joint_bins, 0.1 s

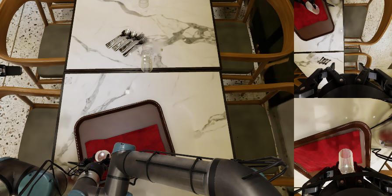R joints 169 -66 106 -135 -118 80, 109 196 77, 48 -1 -88, 3 100 0, 55. L joints 72 -126 113 -102 -82 -15, 369 445 407, 45 1 -89, 2 100 2, 88. Camera 74 -1 974, 32 -1 -95, -2 -100 1

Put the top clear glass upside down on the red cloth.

128 128 128 128 128 127 225 128 128 128 128 128 128 255
